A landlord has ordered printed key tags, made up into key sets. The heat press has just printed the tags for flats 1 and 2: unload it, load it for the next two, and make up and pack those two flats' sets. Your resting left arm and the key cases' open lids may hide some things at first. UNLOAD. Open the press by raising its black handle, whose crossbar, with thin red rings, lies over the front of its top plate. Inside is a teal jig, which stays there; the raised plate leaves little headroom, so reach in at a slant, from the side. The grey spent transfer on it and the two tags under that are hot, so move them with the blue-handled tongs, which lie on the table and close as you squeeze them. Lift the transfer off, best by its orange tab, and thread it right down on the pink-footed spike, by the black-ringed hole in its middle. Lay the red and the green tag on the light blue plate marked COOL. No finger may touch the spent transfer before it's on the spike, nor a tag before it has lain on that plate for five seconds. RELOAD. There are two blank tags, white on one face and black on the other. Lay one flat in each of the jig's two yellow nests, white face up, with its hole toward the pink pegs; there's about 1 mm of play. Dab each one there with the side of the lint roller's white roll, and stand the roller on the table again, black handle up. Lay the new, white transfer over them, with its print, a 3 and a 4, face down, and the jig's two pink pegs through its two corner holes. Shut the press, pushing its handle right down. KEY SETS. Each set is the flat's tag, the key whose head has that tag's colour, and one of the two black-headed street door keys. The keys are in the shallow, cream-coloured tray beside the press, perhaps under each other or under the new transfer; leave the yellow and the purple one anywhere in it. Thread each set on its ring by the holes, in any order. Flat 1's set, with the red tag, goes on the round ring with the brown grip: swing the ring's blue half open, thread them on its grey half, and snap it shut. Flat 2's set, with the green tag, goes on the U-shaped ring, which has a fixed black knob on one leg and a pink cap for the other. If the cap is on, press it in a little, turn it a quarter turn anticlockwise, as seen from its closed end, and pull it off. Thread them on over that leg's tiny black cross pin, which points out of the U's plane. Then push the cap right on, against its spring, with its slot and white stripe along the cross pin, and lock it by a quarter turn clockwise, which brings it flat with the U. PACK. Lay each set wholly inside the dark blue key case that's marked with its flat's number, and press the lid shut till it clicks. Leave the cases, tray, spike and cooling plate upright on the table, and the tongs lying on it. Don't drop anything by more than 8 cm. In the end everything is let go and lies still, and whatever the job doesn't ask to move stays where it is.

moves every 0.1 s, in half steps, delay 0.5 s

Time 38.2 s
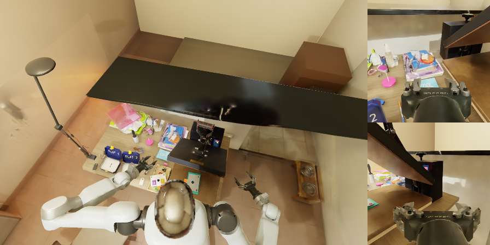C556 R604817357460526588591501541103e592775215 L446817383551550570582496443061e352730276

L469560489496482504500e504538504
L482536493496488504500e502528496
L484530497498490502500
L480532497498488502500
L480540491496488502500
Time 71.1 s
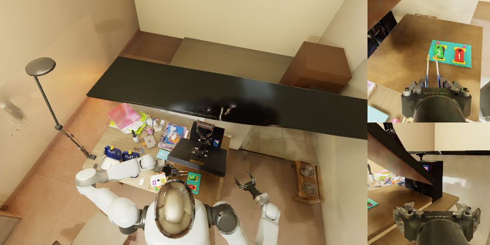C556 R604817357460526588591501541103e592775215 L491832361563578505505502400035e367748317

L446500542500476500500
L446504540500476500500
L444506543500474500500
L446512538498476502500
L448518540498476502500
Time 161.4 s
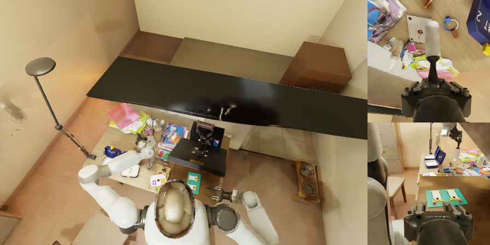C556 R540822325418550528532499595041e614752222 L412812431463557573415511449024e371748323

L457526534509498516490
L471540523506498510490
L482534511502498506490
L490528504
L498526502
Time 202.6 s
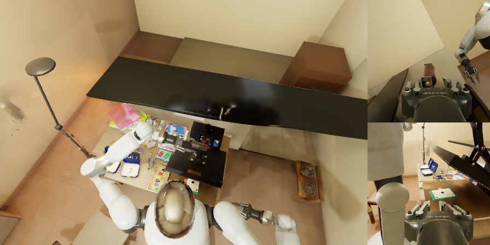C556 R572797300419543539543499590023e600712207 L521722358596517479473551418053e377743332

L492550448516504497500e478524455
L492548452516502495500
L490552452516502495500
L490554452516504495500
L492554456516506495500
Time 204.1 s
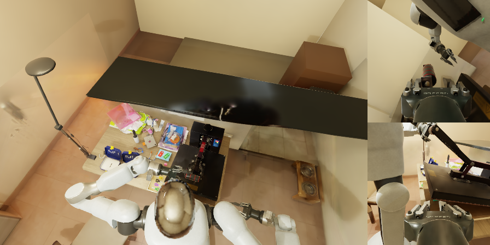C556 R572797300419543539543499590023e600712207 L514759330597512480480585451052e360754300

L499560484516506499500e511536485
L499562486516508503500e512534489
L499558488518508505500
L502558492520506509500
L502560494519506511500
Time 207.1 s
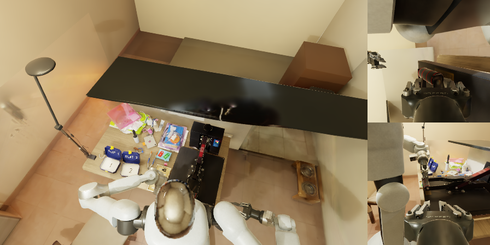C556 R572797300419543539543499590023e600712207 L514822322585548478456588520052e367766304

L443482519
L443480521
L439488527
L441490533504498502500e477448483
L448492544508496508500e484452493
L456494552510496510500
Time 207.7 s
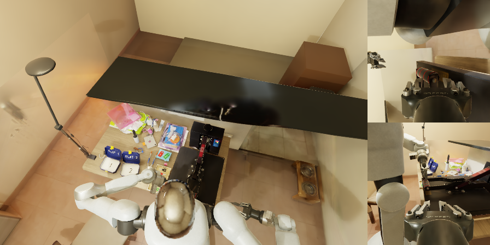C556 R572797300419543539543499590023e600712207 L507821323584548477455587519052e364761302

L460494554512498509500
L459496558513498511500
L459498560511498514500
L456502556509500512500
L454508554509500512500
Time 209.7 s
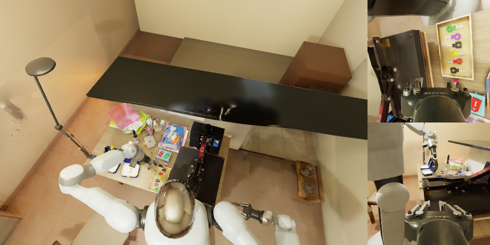C556 R572797300419543539543499590023e600712207 L459825371561579493428558538052e362721313

L456508556507502514500e530464535
L452512556507500514500
L454512554507500514500
L452512552507500514500e531474531
L454512550507500514500e536468534
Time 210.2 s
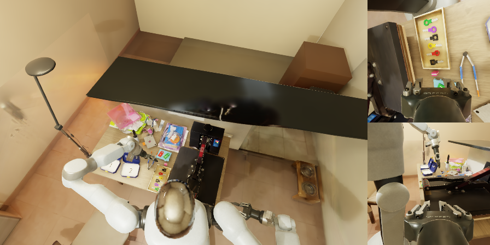C556 R572797300419543539543499590023e600712207 L448828384551586498422547541052e366716319

L450510552507500514500
L450512550507500512500
L448516548507500514500
L448518544505500514500e540480534
L450518544507500512500e546476536
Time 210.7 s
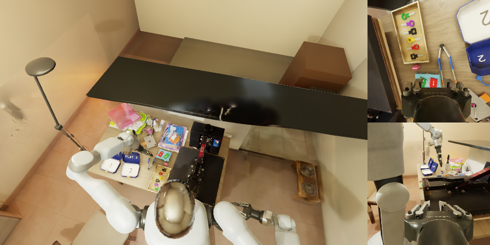C556 R572797300419543539543499590023e600712207 L436832397540592502417535544052e373710327

L442516545507500514500
L440518539507500514500
L444520539507500514500
L445522534505500512500e531500527
L469510523504500508500e533490523
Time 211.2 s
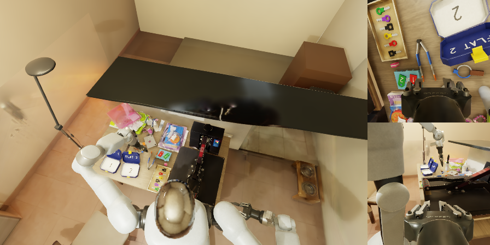C556 R572797300419543539543499590023e600712207 L423837408529595507414523546052e380707334

L469508519504500508500
L467510522504502508500
L465512520502502508500
L483506513
L487504513502500504500e523494513
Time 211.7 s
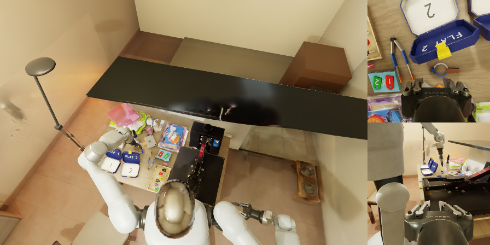C556 R572797300419543539543499590023e600712207 L409842417518598512412511546052e386708339

L485506513e525492515
L483504513502502504500
L485502513
L490502508502500504500
L490502508
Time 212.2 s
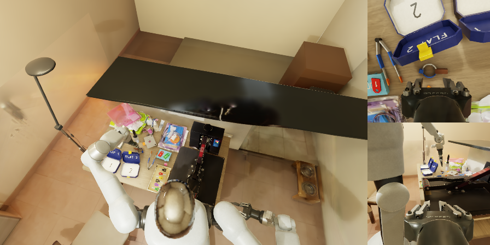C556 R572797300419543539543499590023e600712207 L402845420513598514412505546052e389709342

L494502506
L492504506502502502500e519496511
L494502508e521492511
L500498504
L502494506
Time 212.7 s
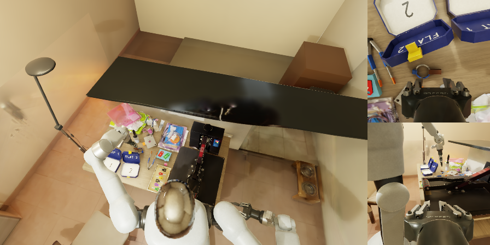C556 R572797300419543539543499590023e600712207 L398846423510598515411502546052e392709344

L504496504
L504496504
L504496504
L502496504
hold
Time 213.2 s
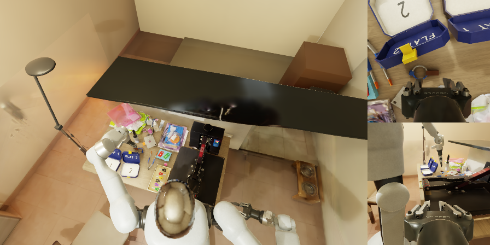C556 R572797300419543539543499590023e600712207 L396847423509598516412500547052e394709345

hold
hold
hold
L500520502
L500542502500498500500
L502552498
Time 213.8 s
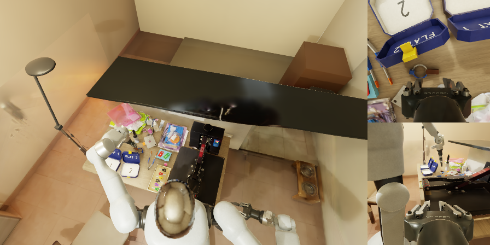C556 R572797300419543539543499590023e600712207 L397847424509598516412500547052e395709346

L500542502498498502500
L500530506
L500524506
L498522502
L500518502
L500514502
L500510502
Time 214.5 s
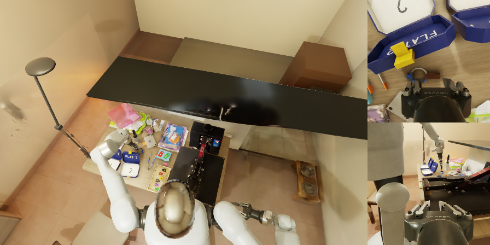C556 R572797300419543539543499590023e600712207 L397856424508598515411500546052e396716348

L502510500
L504514500
L502516500
L500510500
L500502502
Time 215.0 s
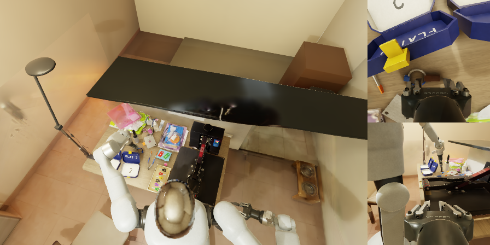C556 R572797300419543539543499590023e600712207 L396860425508599515411500546052e397720350

L502500502500498498478
L502502500500498498478
L500502498500498500485
L500502496500500500488e506498504
L500502496500500500488
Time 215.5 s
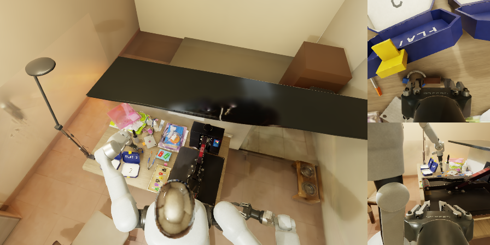C556 R572797300419543539543499590023e600712207 L397863425508599515411500546052e398722350

L500502496498500502488
hold
hold
hold
hold
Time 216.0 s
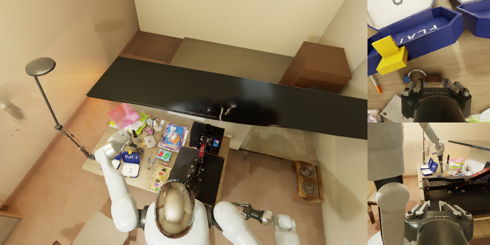C556 R572797300419543539543499590023e600712207 L397862426508598516411500545042e398722350

hold
hold
hold
R481496519504498504506 L502472498500500498490
R460492538506496506506 L504442496
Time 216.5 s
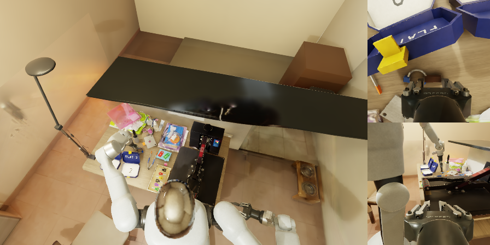C556 R572797300419543539543499590023e600712207 L397862425508598516411500545042e399721350

R465494528506494504500 L500448504
R471494523506494502500 L518458495501500488490
R469494529506496502500 L535456476499502478490
R463492532506494504500 L535448482499500478490
R463494530506494504500 L543450482499502476490
R463494532506494504500e516536509 L547452478499502474490
R463492532506494504500e514538507 L541454480501500476490
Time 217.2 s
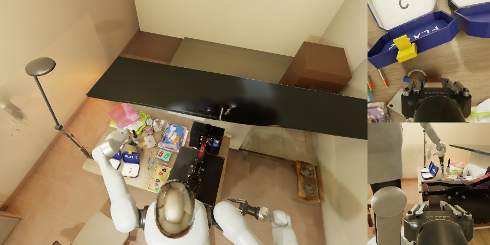C556 R567796306417540539542497591028e603715208 L399855424510598515411502545042e397714349

R463490534508494504500 L545452480501502474490
R461492532508494504500 L549450478499502474490
R463492530506494504500 L545452482499500476490
R463492530506494504500 L549452482501502474490
R461494532506494504500e523532523 L547452478501502472490
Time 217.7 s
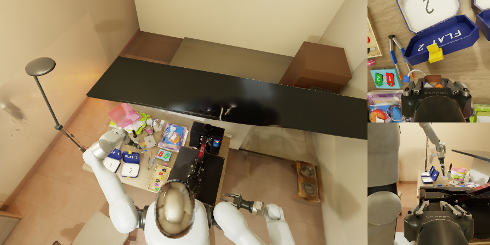C556 R559794314414536538538494592029e607720211 L410843418531594513414522546042e390708343

R463494532506496504500e523534523 L543452478499500474490
R463490532508496504500 L545450480499500476490
R463492530508494504500 L549448482501502474490
R463492530506494504500 L547450482501502474490e471510473
R463492530506494504500 L545452480499500474490e469512473
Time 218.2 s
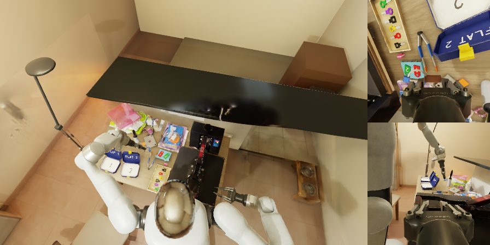C556 R550793322412531536534489593029e613727216 L423832411553584510423542548042e384705337

R461494530506494504500 L547450478499502474490
R463494530506494504500 L547454478499502474490
R463492530506494504500 L547452480501500474490
R463492530508494504500 L547452476501500474490
R465494530508494504500 L545452476499502474490
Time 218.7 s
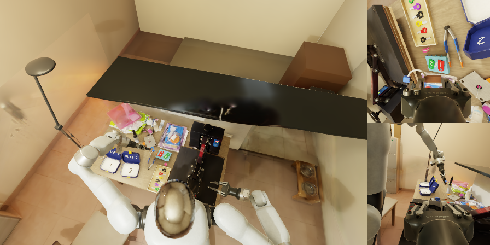C556 R541791330410526535531484594029e619733224 L435821404571570508436560548042e378705331

R465494530506494504500 L545450480499502474490
R465496532506494502500 L545450478499502474490
R467496529506494502500 L545452476499502474490e481522483
R467496529506494504500 L545452478499500474490e481524483
R465496532508494504500 L545452476499500472490
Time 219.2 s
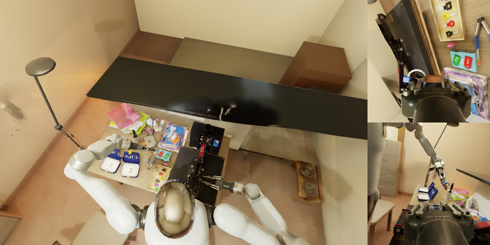C556 R532789338408520532528479594029e627736237 L448809397585552506452574548042e373707326

R467496529506494502500 L545452478501502474490
R467498527506494502500 L545454476499502474490
R465496532506496504500 L547448476499502474490
R467498527506494502500 L543454476499502476490
R467498527506494502500 L543450478499500474490e490528494
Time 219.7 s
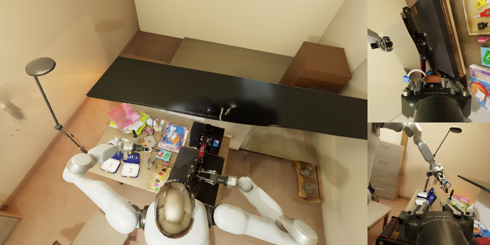C556 R523787346406515529525474593029e634735255 L460798390595530503472584547042e370712324

R465498532508494502500 L545452476499500472490e490534494
R467500527506494502500 L543452476499502474490
R461498534506494504500 L524472489499502486490
R452496544508494504500 L506488500
R448496546510492504500e476512587 L498496506
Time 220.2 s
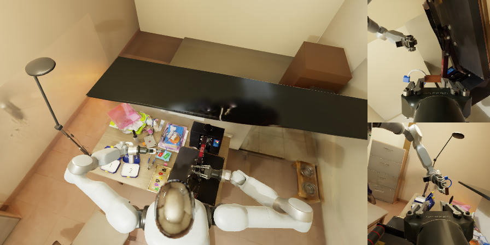C556 R514785354404511526522469593029e636729278 L473786383600508501493589546042e369716324

R448494544510492504500e475526573 L496496506
R471498529506496502500 L496496506e492510490
R475498525506496502500 L496496506e491510488
R471498529506498504500 L496498506
R467496529506496504500e484526535
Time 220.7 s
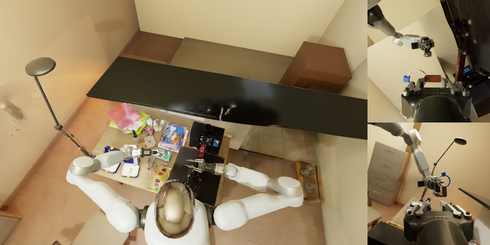C556 R503783364403506522518463591029e633725301 L480779379600494499506589545042e369720324

R481498517e494530510
R487498519502500502500
R485498517504500502500
R485498517
R487498513502498502500e494522506
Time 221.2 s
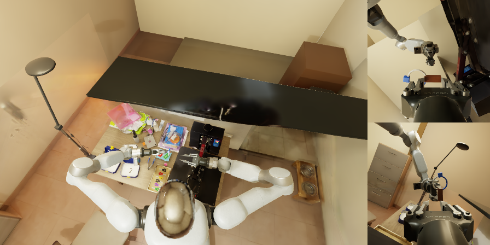C556 R494781371402502518516458589029e628728314 L480779379600494500506589545042e368721323

R489498513e498528502 Le494510490
R491500512502500500500 Le494510490
R491500512
R490500510502498502500
R492500510e496524500
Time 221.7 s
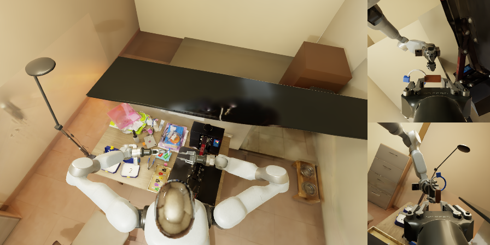C556 R490781375401500516515456588029e626732318 L480779380600494500506589545042e368721323

R496502506e502522494
R500502504
R502502504
R502502504
R502502504
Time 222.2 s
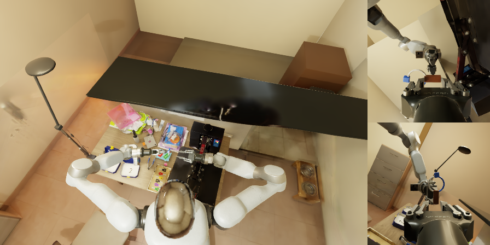C556 R487780377401499515514454588029e625736319 L480779380600494500506589545042e367723322

hold
hold
hold
R482500507
R468498509
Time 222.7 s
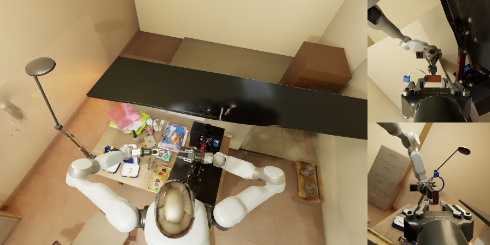C556 R487780377401498515514454588029e625738319 L480779380600494500506589545042e367723322

R470494505
R476496505500498498500e492522506
R476498507e494526504
R478494507
R482496503
R488498503
R486498503
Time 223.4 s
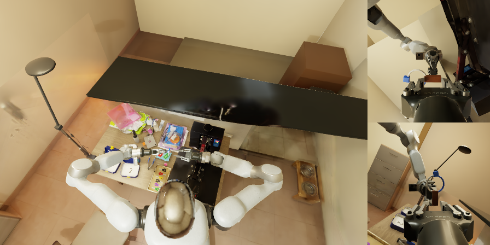C556 R483780379401499515514454588029e623739322 L480779380600494500506589545042e367723322

R484498503e494522500
R484498503e496526498
R490498500
R494498498
R496500498
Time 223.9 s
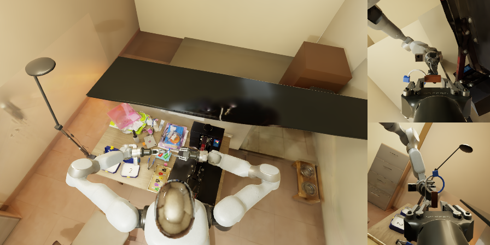C556 R479780380401500515513454588029e621742324 L480779380600494500506589545042e367723322

R496500498500500500478
R498498498500500500478
R498498498500500500486
R498498498500500502492
R498498498500500502492
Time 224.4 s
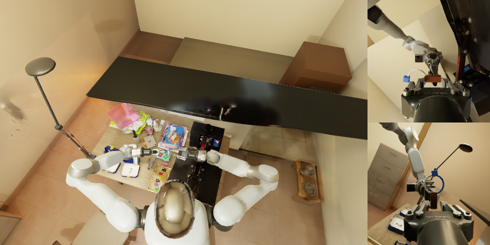C556 R477780381401500515514454588029e621746324 L480779380600494500506589545042e367723322

R498498498500500500492
hold
hold
hold
hold
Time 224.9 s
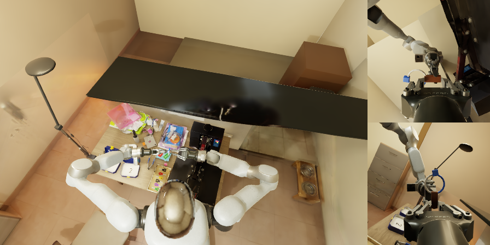C556 R476780381401500515514454588017e620746324 L480779380600494500506589545042e367723322

L500500500500500500514
L500500500500500500514
L500500500500500500511
hold
hold
hold
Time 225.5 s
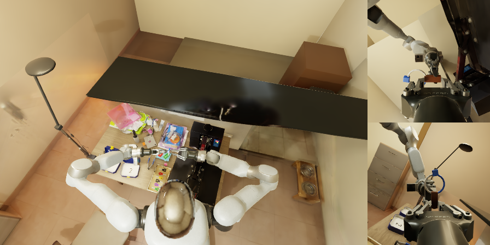C556 R476780381401500515514454588017e620746324 L480779380600494500506589545043e367723322

hold
L472502499
L446504498
L449508522504498500460
L470510537506500500460e507522512
R511504524514502493490 L504512548506504500460e522530535
R522510547529506487490e504512490 L525510557506504498474
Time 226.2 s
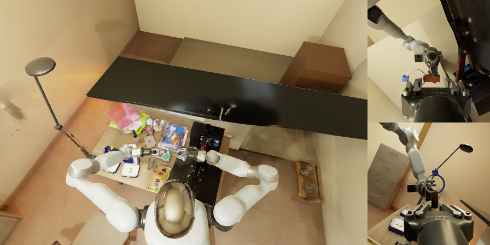C556 R476780380401500515513454588017e620746324 L479779379600494499506589545055e367723322

R529508563533510484490e503514488 L535508559508504498488
R531510561531510487490 L531510561508504498500
R529510559531510487490 L531512561508504498500
R529510557531510485490 L531512561508504498500e542546538
R529506557533510484490 L529510561508502498500e541552532
